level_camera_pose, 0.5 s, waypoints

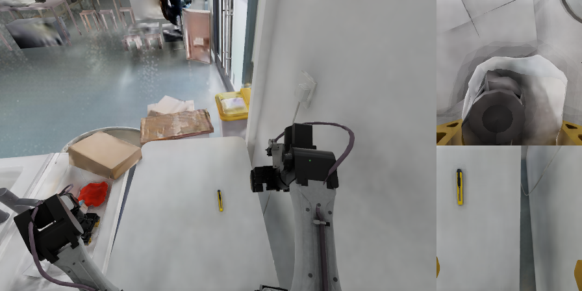R 159 494 339, -3 88 47, 100 1 6, 94. L -557 874 340, -4 100 -2, 4 2 100, 53. Camera 815, -1 71 71, 100 1 0
R540623335497588547600501506094 L361719335496600498504502600053

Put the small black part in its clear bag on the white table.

L368679328494600502518499598049
